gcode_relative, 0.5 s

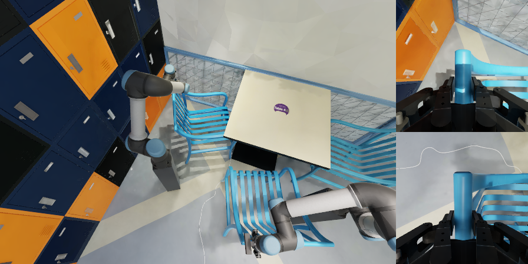R -364 -88 57, 0 0 -100, 97 23 0, 25. L 672 734 58, 33 13 -94, 36 -93 -1, 26. Camera -404 227 1270, 48 12 -87, 25 -97 0

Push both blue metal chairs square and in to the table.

T1 G91 G1 X16.8 Y12.7 Z0.0 A0.2 B-0.2 C-1.6 S0.1
T2 G91 G1 X23.7 Y-15.3 Z0.2 A0.0 B-0.2 C-2.8 S0.2
